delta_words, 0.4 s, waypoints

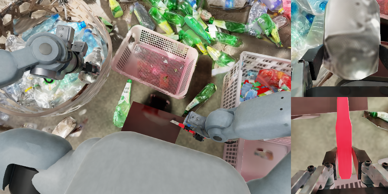R 218 996 59, -5 100 0, 42 3 91, 22. L -206 789 264, 9 98 16, 99 -7 -15, 71. Camera 1209, 0 98 21, 100 0 0

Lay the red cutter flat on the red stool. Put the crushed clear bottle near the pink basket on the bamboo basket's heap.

R left 97 up 4 near 1 tipnear 1 cw 18 tipright 1 close 22 L left 157 down 31 away 33 tipaway 3 ccw 15 tipleft 8 close 41
